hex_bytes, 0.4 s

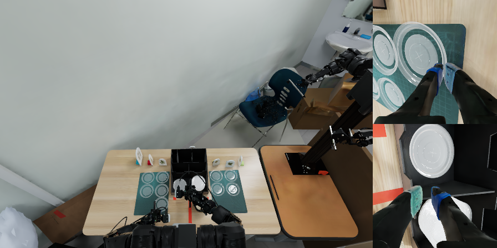R -29 1154 425, -33 79 51, 4 -53 84, 10. L -197 1223 312, 22 82 53, -1 54 -84, 2. Camera 1241, -2 76 65, 100 2 0

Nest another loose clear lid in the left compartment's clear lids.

3478D15B18017417EAD51A335F964A80C7EA7F0FFF
